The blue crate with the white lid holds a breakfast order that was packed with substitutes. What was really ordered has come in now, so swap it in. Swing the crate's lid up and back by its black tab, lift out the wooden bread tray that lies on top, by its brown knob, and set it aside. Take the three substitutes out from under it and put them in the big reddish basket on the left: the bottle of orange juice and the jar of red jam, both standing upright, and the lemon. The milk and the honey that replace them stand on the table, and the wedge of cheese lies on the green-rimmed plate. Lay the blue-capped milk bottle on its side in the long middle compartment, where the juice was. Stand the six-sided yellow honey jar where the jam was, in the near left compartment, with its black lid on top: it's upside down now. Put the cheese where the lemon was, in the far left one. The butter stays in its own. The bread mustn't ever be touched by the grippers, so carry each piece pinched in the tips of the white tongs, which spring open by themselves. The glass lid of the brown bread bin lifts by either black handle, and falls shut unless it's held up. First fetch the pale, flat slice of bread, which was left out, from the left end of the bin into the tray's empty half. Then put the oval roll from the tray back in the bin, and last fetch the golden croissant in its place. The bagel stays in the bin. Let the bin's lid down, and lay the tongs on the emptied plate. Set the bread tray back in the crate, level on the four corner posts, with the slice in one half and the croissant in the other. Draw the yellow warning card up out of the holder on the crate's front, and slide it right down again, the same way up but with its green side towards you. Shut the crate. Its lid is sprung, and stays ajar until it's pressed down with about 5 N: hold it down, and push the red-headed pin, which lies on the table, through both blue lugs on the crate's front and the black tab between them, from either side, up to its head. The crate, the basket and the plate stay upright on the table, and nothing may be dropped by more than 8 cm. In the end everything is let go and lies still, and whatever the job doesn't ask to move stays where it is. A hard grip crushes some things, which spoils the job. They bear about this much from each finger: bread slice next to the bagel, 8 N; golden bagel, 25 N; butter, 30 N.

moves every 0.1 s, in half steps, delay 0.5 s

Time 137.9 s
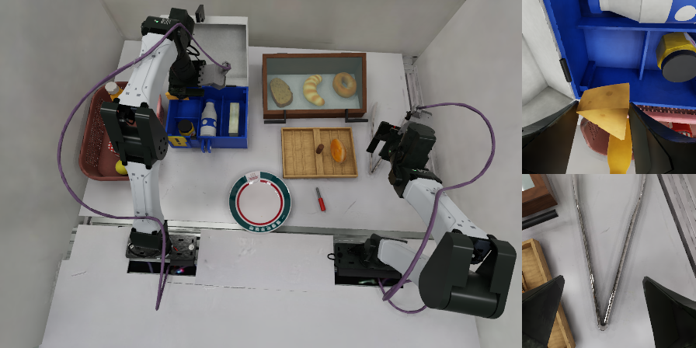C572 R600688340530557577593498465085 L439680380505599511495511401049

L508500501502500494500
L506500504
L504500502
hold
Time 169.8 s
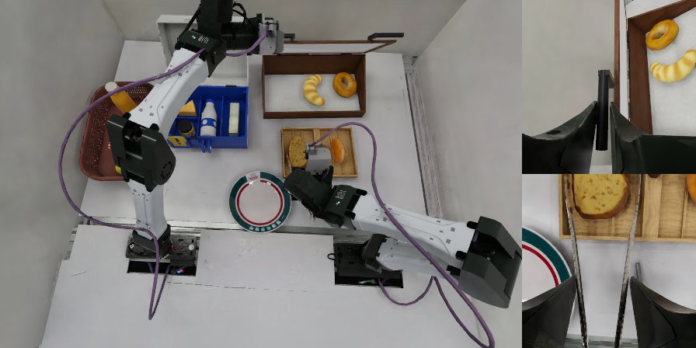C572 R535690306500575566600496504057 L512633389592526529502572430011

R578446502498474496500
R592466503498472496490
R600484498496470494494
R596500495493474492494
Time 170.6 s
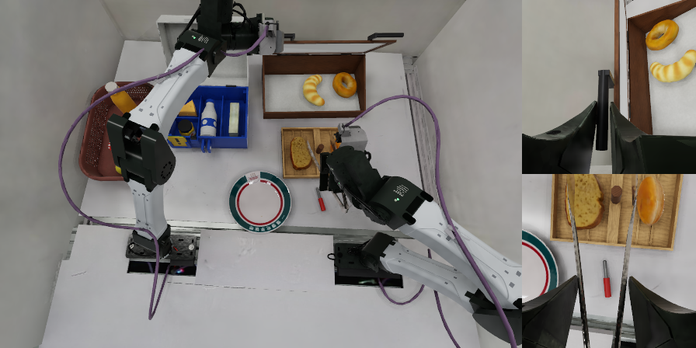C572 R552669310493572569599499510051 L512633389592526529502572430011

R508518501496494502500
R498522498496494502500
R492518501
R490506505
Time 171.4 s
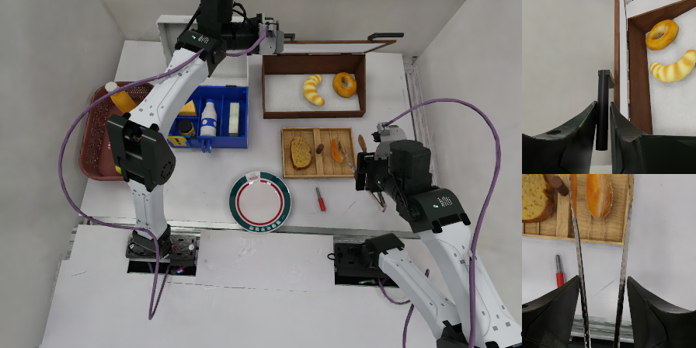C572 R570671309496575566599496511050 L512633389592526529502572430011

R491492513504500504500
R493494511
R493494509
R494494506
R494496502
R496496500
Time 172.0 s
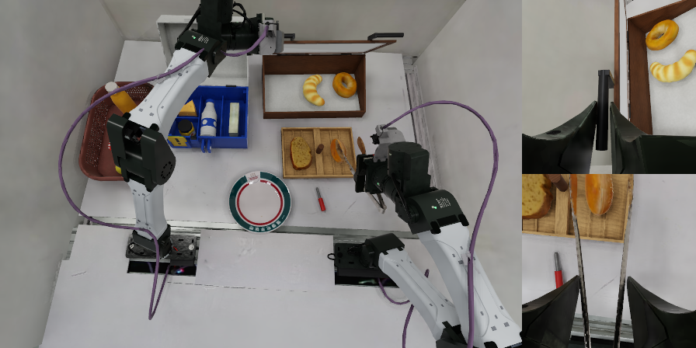C572 R570672309495574567599496511050 L512633389592526529502572430011

R496498500
R496498500
hold
hold
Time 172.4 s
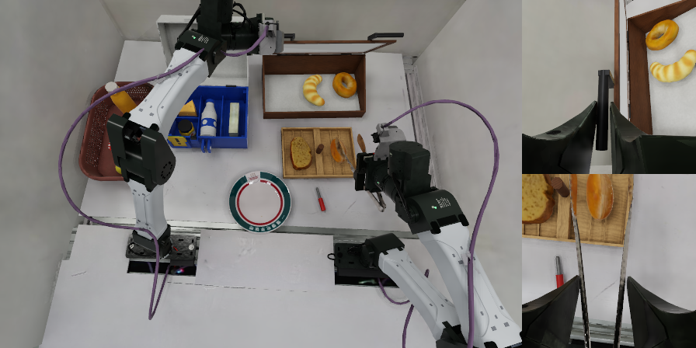C572 R570671310495573568599497511050 L512633389592526529502572430011

hold
hold
hold
R499514508504498502500
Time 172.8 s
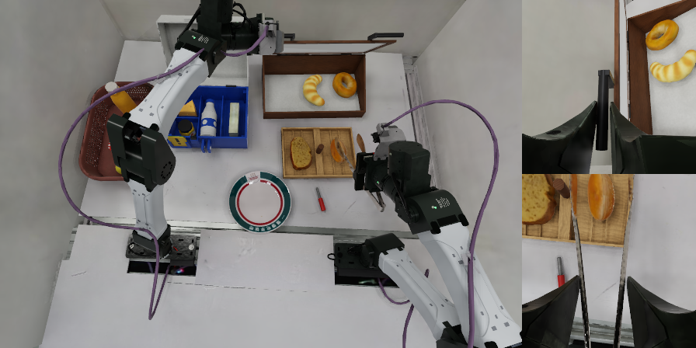C572 R569671310494573568599498511050 L512633389592526529502572430011

R495530516510498501500
R497552512508498501500
R500572504
R502566498
R502556500502498498500
R502546500
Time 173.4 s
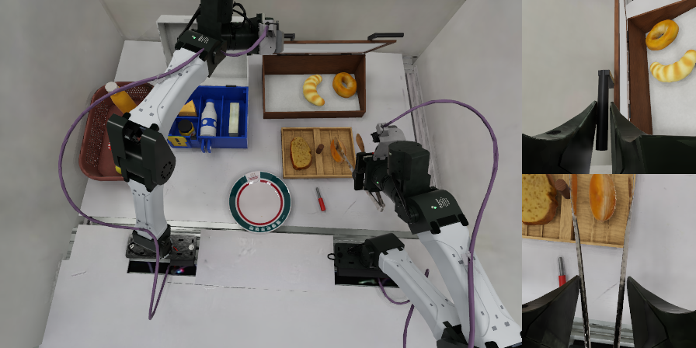C572 R569672312493572569599498511050 L512633389592526529502572430011

R502540500
R502538498500500498500
R502534496
R502530496
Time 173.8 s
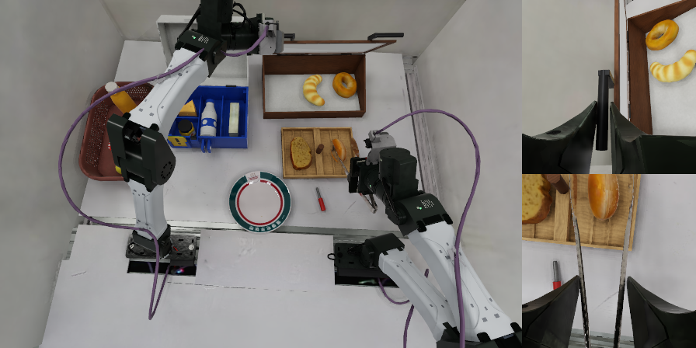C572 R569683311493573569599498511050 L512633389592526529502572430011

R504528496498500498500
R508530493
R507528491496500496500
R507524491
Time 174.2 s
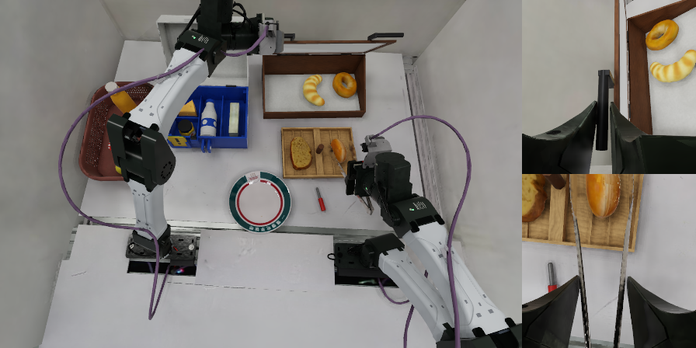C572 R568687311493572569599498512050 L512633389592526529502572430011

R507522491
R507518491
R507518491
R507518491
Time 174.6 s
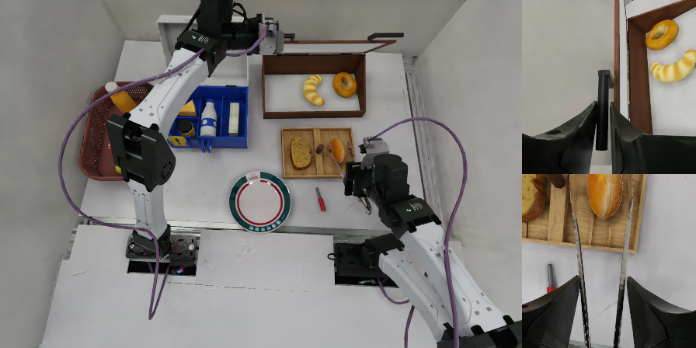C572 R568689311493572569599498512050 L512633389592526529502572430011

R507518491
R507516491
R506508496
R504504498
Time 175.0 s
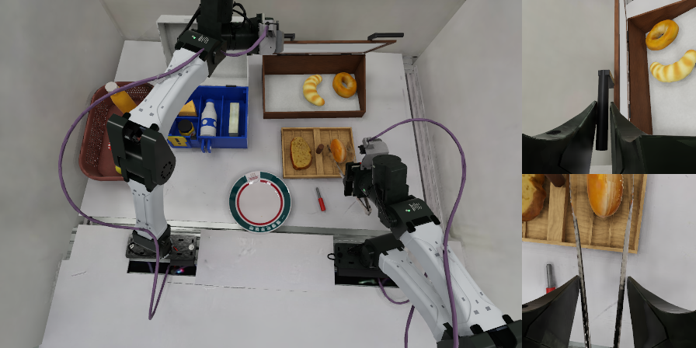C572 R568689311493572569599498512050 L512633389592526529502572430011

hold
hold
hold
hold
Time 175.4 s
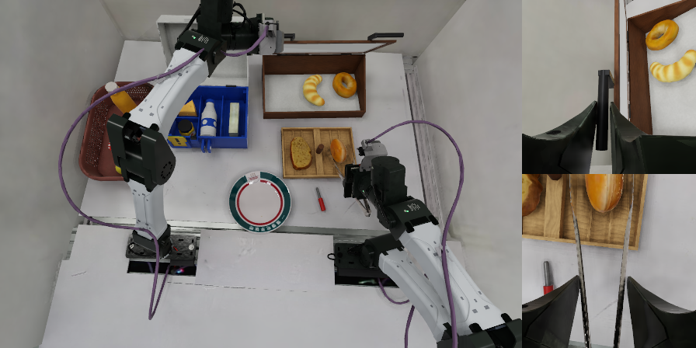C572 R568691310493573568599498512050 L512633389592526529502572430011

R502500500500502500490
hold
R502500502500502500468
R502500500500500500473
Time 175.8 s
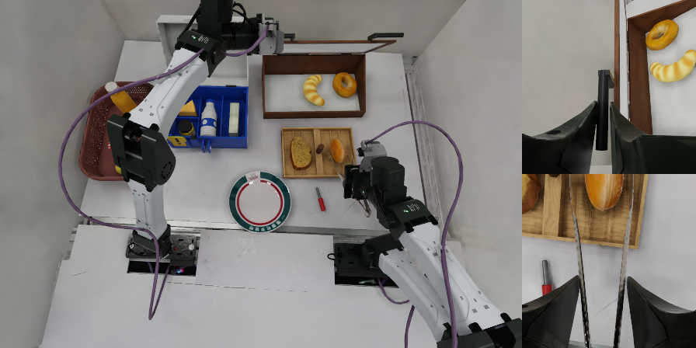C572 R569691310493573568599498513049 L512633389592526529502572430011

R500500500500500500479
R498498500500500500482
R498500500498500500482
R500500500500500500482
hold
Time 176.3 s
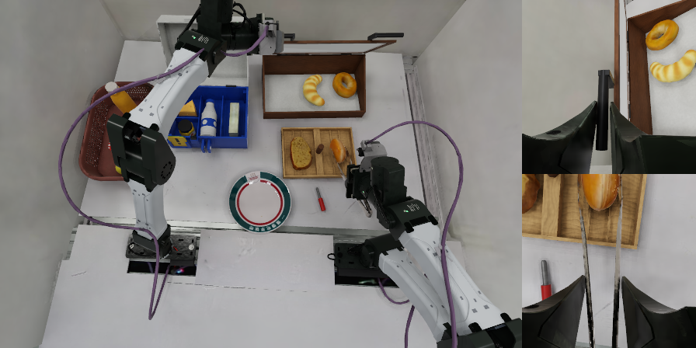C572 R569691310494573568599497512035 L512633389592526529502572430011

hold
R503480490492500499490
R506460477486500497490
R505426484488500497490
R504398496494502498490
R488384525504502502490
R473384546508502503490
R445410572508498503490
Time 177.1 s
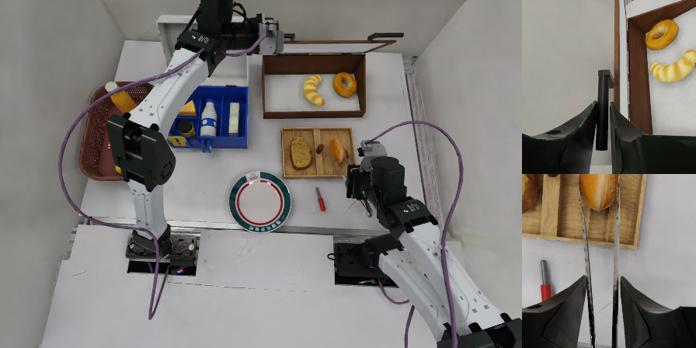C572 R569689309494575566599497512035 L512633389592526529502572430011

R419432593508494503490
R403458598506490504490
R400464604508488505490
R400458606513490507490
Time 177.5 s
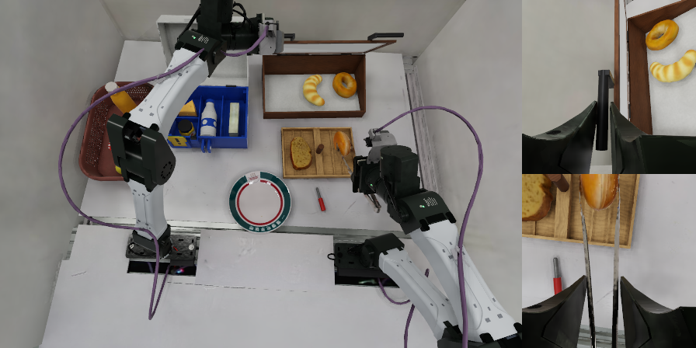C572 R567673314494573568599497512035 L512633389592526529502572430011

R396448612515488507490
R397450616517488507490
R399458618515486507490
R413472619513488507490
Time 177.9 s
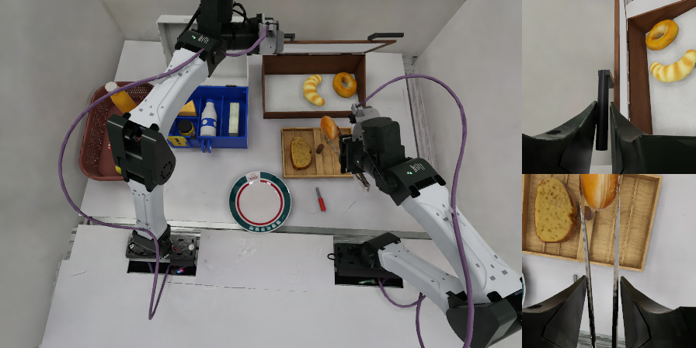C572 R555673324490577563598496520035 L512633389592526529502572430011

R421478620513486507490
R435486617510488505490
R446492610510488505490
R463490593510492505490
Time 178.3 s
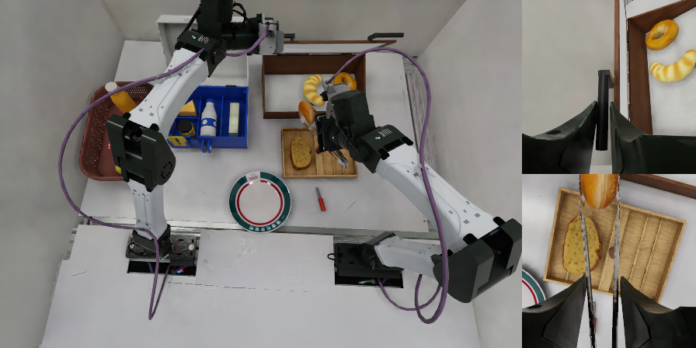C572 R540671343485577563596497526035 L512633389592526529502572430011

R474486578510494505490
R483478560509494507490
R484472551511494507490
R485470539511496507490
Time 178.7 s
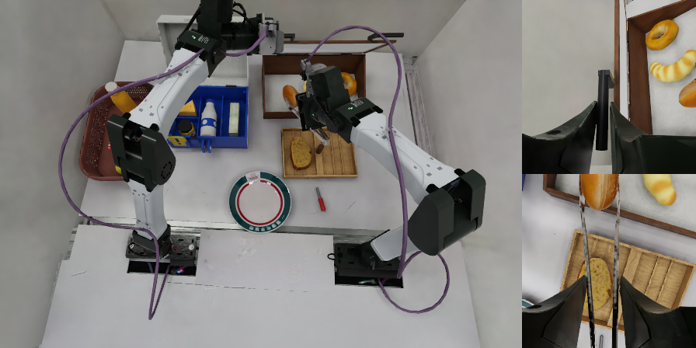C572 R531675358483577562595496531035 L512633389592526529502572430011

R485470533508496505490
R484470527508496505490
R486468523508496505490
R489470517508496505490
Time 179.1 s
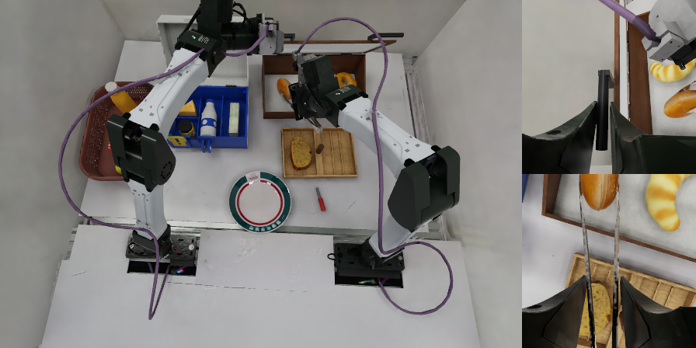C572 R530677365483577562595496531035 L512633389592526529502572430011

R489470515508496505490
R489470517506498506490
R489470517506498506490
R491472515506498506490
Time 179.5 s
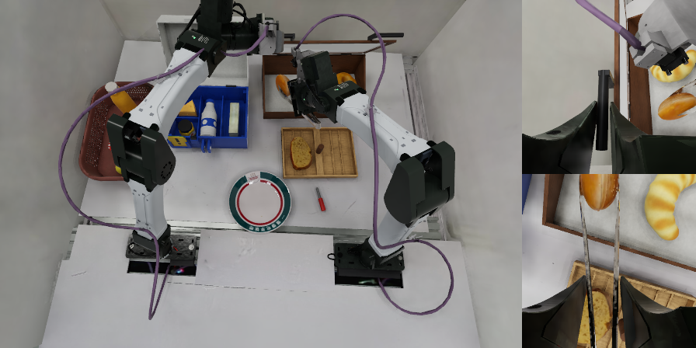C572 R529677367482576562595496532035 L512633389592526529502572430011

R495482508
R500496502
hold
hold
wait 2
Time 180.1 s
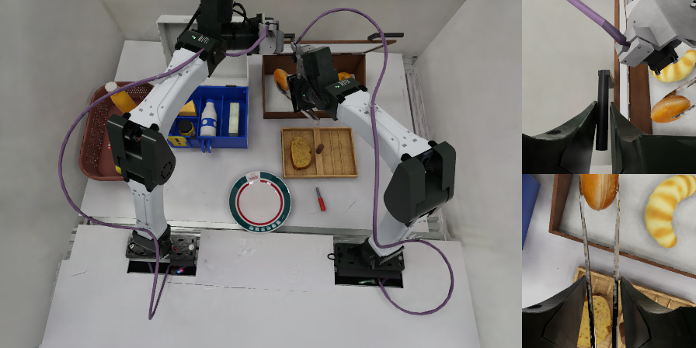C572 R528674369480574564594497533035 L512633389592526529502572430011

R499510508506502502490
R497524516508502503490
R499544516508504503490
R505568508
R508584495496504496490
R507584491494502496490
R507572491494502496490
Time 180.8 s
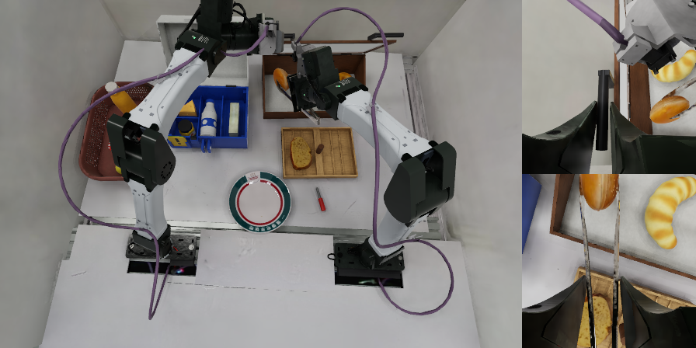C572 R527673371478571567594498533035 L512633389592526529502572430011

R507560489496502496490
R509552489496502496490
R509548487494502496490
R511544485494502496490
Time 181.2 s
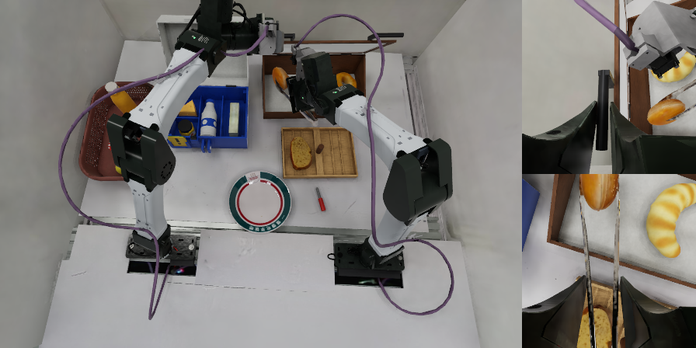C572 R527680372479571567595498532035 L512633389592526529502572430011

R511540485494502496490
R511536485494502496490
R509534487496502496490
R509532487496502496490
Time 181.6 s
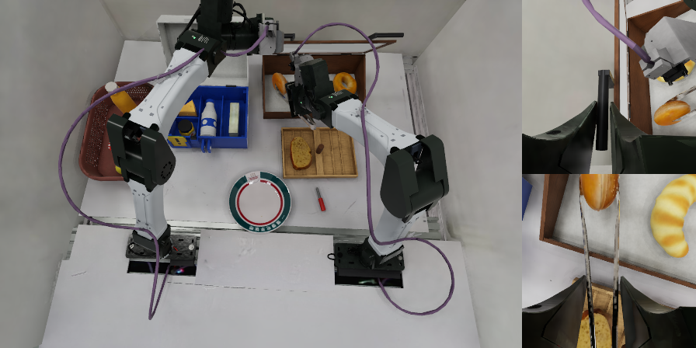C572 R527685372479572567595498532035 L512633389592526529502572430011

R507530487496502496490
R505518492
R502506498
hold
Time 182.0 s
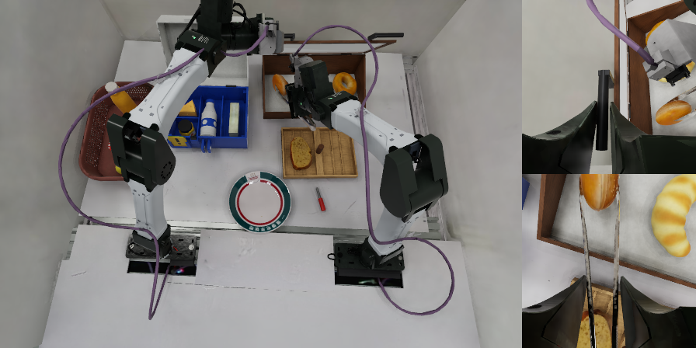C572 R527686371479572566595498532035 L512633389592526529502572430011

hold
hold
hold
hold
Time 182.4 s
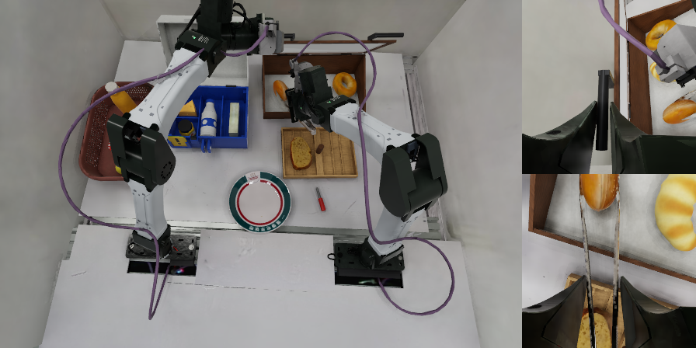C572 R528690370480574565595498532035 L512633389592526529502572430011

hold
hold
hold
R502500500498500500514
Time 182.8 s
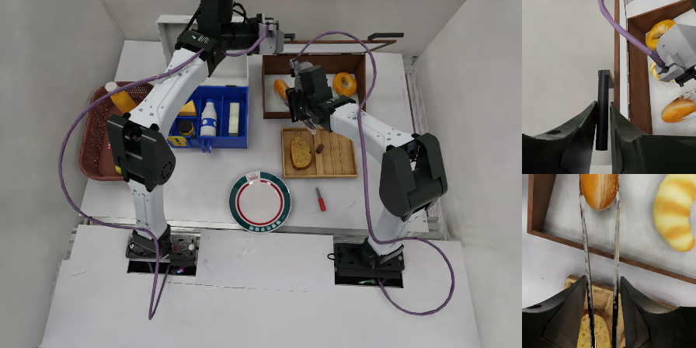C572 R529689370481573565595497532035 L512633389592526529502572430011

hold
hold
R498500498498500500488
R498500498498500500487
R498500498498500500489
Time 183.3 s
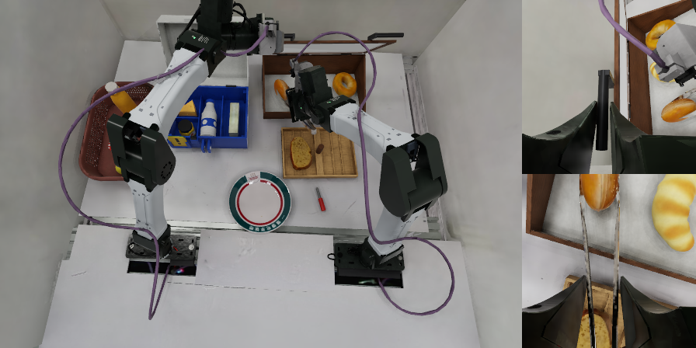C572 R529690370481573565595497531042 L512633389592526529502572430011

hold
hold
hold
R500498500500500500506
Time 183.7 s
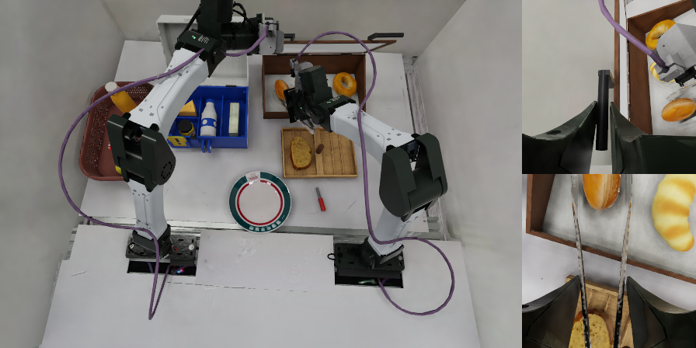C572 R529690370481573565595497531042 L512633389592526529502572430011

hold
R505480488494500496500
R510462475488500495500
R516434475488502495500
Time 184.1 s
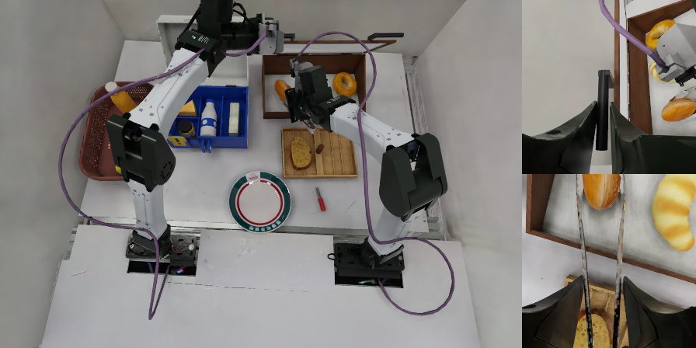C572 R529690370481573565595497531041 L512633389592526529502572430011

R522412478490506495500
R543396485492516497514
R564386491494526498500
R588394497496534498500
R602410502498538498493
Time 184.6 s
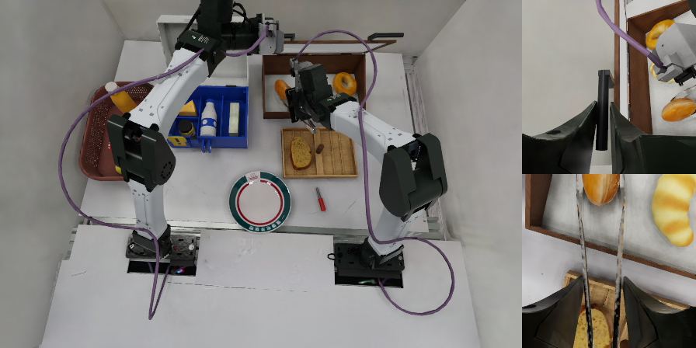C572 R530687368483578561595496531041 L512633389592526529502572430011

R589432503500532498495
R571446505502526500500
R540462503506516500500
R521472506508508501500
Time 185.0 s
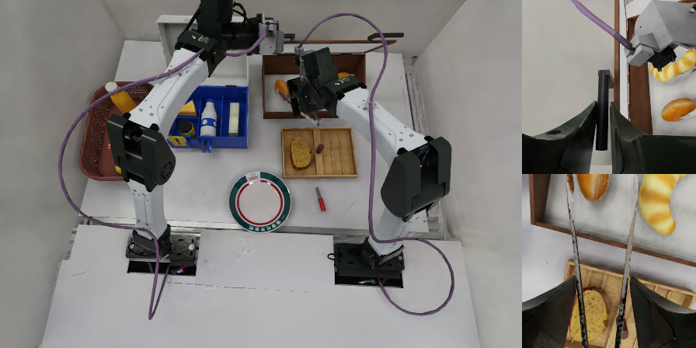C572 R537674369490580559598497521056 L512633389592526529502572430011

R508482501508504501500
R506488498506502500500
R504488498506502500500
R504488498506502500500
